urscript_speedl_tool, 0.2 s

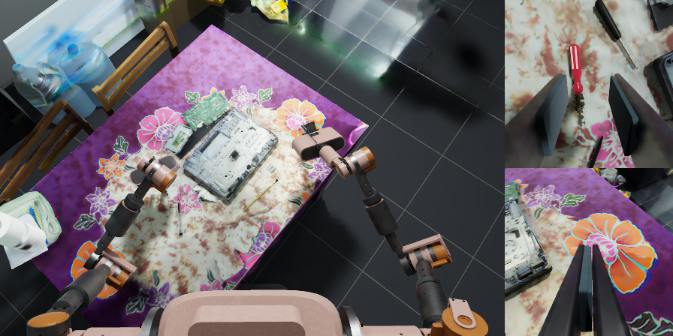R 154 1172 617, -26 60 76, 94 -1 33, 0. L -337 1228 472, -11 96 24, 90 -1 44, 30. Camera 1307, -2 93 38, 100 2 0

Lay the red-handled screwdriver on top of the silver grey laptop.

speedl(in_tool([0.000, 0.000, 0.000, 0.00, 0.00, 0.00]), a=5) # right
rq_move(255) # right
speedl(in_tool([0.026, -0.043, 0.007, 0.05, -0.03, -0.17]), a=5) # left
rq_move(157) # left
